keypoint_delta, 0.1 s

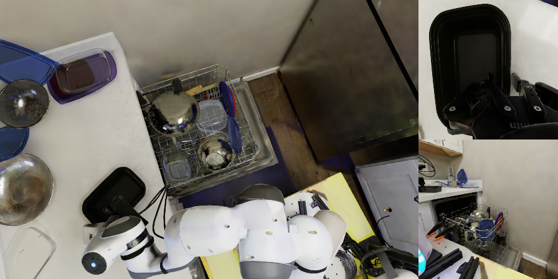R -314 1133 -59, -4 94 33, 69 27 -67, 41. Camera 1160, 0 98 19, 100 0 0

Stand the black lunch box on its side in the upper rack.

R499500501503501497497499503
